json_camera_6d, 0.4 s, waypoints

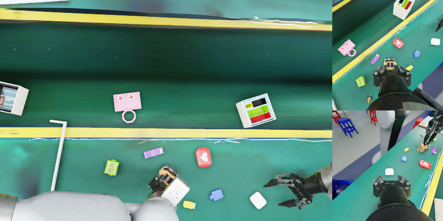R 347 277 805, -49 46 74, -63 -77 6, 72. L 5 220 780, 10 -3 99, 76 64 -5, 33. Camera 868, 6 -13 -99
{"right": {"position": [0.347, 0.277, 0.805], "rotation": [-0.599, 0.432, -0.674, -0.630, -0.774, 0.063], "gripper": 0.072}, "left": {"position": [0.005, 0.220, 0.780], "rotation": [0.639, -0.764, -0.090, 0.762, 0.645, -0.054], "gripper": 0.033}}

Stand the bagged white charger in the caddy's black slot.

{"right": {"position": [0.347, 0.277, 0.805], "rotation": [-0.593, 0.439, -0.675, -0.635, -0.770, 0.057], "gripper": 0.072}, "left": {"position": [0.003, 0.219, 0.789], "rotation": [0.634, -0.768, -0.089, 0.766, 0.640, -0.059], "gripper": 0.000}}
